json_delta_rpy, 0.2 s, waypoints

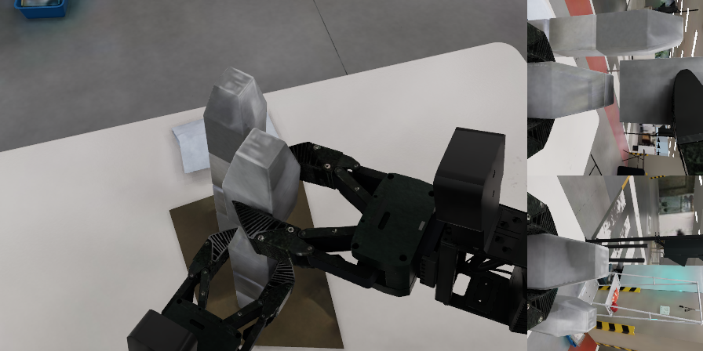R 450 -8 341, 69 68 -26, 70 -71 0, 49. L 446 -20 202, 70 -69 -18, -71 -71 0, 48. Camera 232 42 745, 48 -14 -87, -27 -96 0

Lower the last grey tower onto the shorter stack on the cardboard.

{"right": {"position": {"x": -3.5, "y": 5.5, "z": 1.9}, "rotation": {"roll": 0.4, "pitch": -0.5, "yaw": 0.5}, "grip": 0.40}, "left": {"grip": 0.40}}
